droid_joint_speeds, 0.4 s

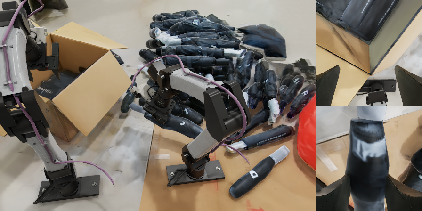R joints 24 70 51 -55 -9 -35, 200 -135 107, 19 26 -95, 86 -51 4, 47. L joints 12 85 111 -88 6 10, 271 273 312, 48 -1 -88, 0 -100 2, 87. Camera -421 -35 802, 71 -9 -70, -13 -99 0

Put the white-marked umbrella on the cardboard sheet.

[-0.78, -0.11, 0.52, -0.61, -0.14, -0.16, 0.98, 0.00, 0.00, 0.00, 0.00, 0.00, 0.00, 0.00]
